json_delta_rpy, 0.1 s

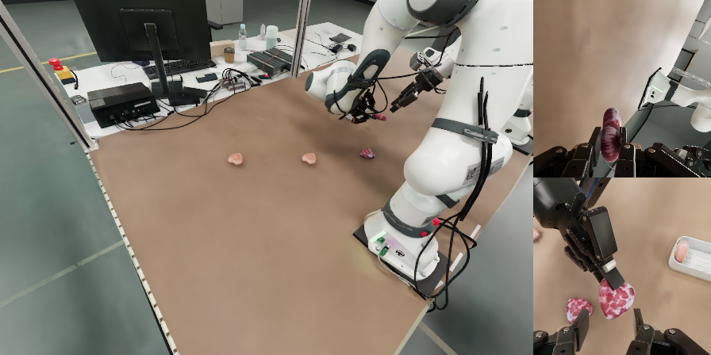R 300 138 197, 36 23 -91, 42 -91 -6, 52. L 348 169 143, -48 -78 -39, 20 -53 82, 22. Camera -2 1097 673, 48 -46 -75, -63 -78 8

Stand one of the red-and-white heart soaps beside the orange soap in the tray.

{"right": {"position": {"x": -3.5, "y": 0.9, "z": -0.5}, "rotation": {"roll": -0.8, "pitch": -3.0, "yaw": 1.0}, "grip": 0.52}, "left": {"position": {"x": 0.5, "y": -0.5, "z": 0.1}, "rotation": {"roll": 2.2, "pitch": 2.9, "yaw": -0.4}, "grip": 0.01}}
